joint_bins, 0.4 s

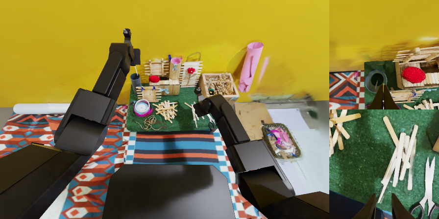R joints -15 9 13 -75 -13 13 71, 556 -159 94, 26 15 -95, 39 -92 -3, 19. L joints 38 -9 -20 70 16 15 -62, 743 181 278, 66 -1 -75, -1 -100 0, 1. Torso joints 220. Base. Camera 220 23 692, 50 0 -86, 1 -100 0

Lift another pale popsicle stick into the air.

118 124 127 155 137 115 138 51 130 126 128 124 129 127 129 0 128 128 128 128
